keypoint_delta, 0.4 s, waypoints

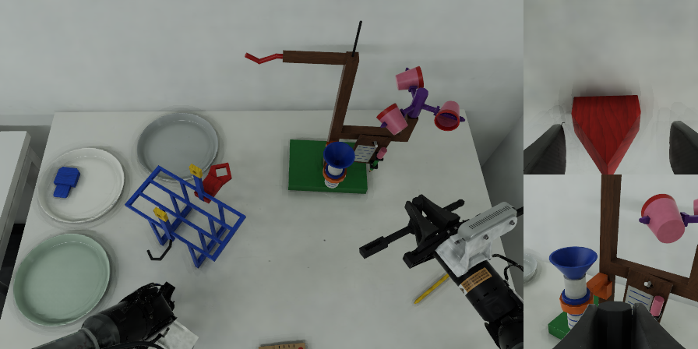R 253 686 331, -44 10 89, 90 -3 44, 16. L -213 874 186, -25 96 13, -50 -1 -86, 53. Camera 912, 0 87 50, 100 0 0

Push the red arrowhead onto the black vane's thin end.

R500500500513499506486500493 L494523505503502498507499506
